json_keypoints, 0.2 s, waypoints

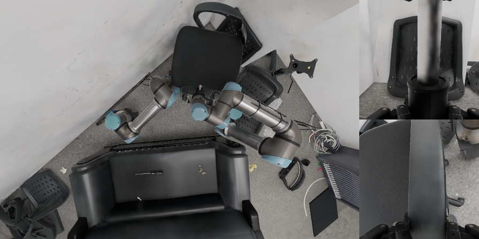R 164 -167 670, 39 -19 -90, -89 17 -43, 47. L 400 -263 222, 59 -77 -22, -79 -61 1, 48. Camera 87 3 1529, -11 -4 -99, -8 -100 5
{"right": {"points": [117.1, -143.5, 778.0, 194.4, -172.4, 684.5, 134.4, -160.7, 655.8]}, "left": {"points": [328.8, -169.9, 249.2, 372.8, -283.6, 222.9, 427.0, -241.9, 221.9]}}

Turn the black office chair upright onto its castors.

{"right": {"points": [114.0, -140.6, 773.1, 174.7, -166.8, 672.0, 149.8, -162.0, 659.7]}, "left": {"points": [332.8, -169.8, 248.8, 393.7, -270.9, 223.2, 415.9, -253.5, 222.8]}}
